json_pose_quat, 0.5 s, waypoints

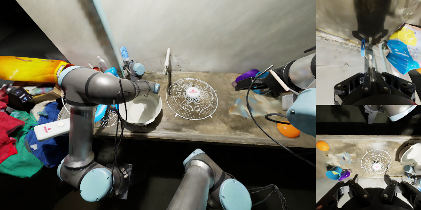R 369 -322 420, 47 2 -88, 0 100 2, 88. L 849 350 143, 71 55 -45, -58 81 7, 10. Camera 71 -1 772, 51 8 -86, 7 -100 -5
{"right": {"position": [0.369, -0.322, 0.420], "rotation": [0.240, 0.000, 0.971, 0.009], "gripper": 0.088}, "left": {"position": [0.849, 0.350, 0.143], "rotation": [0.490, -0.243, 0.815, 0.191], "gripper": 0.010}}

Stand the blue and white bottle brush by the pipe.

{"left": {"gripper": 0.025}}
